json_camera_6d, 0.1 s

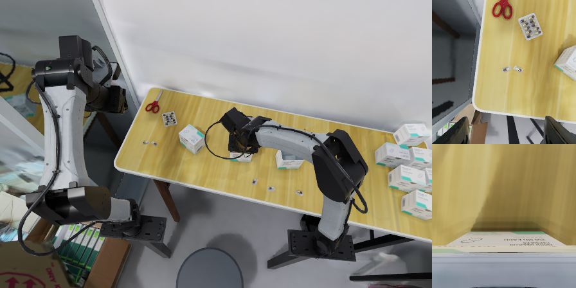R 93 7 929, -1 14 99, 100 8 0, 37. L -289 -111 707, 3 7 100, 100 8 -4, 56. Camera 862, 2 -51 -86
{"right": {"position": [0.093, 0.007, 0.929], "rotation": [0.081, -0.987, 0.136, 0.997, 0.081, -0.003], "gripper": 0.037}, "left": {"position": [-0.289, -0.111, 0.707], "rotation": [0.078, -0.994, 0.072, 0.996, 0.076, -0.036], "gripper": 0.056}}

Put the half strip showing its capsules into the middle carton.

{"right": {"position": [0.096, -0.002, 0.900], "rotation": [0.075, -0.986, 0.147, 0.997, 0.074, -0.010], "gripper": 0.040}, "left": {"position": [-0.289, -0.111, 0.707], "rotation": [0.079, -0.994, 0.071, 0.996, 0.077, -0.036], "gripper": 0.056}}
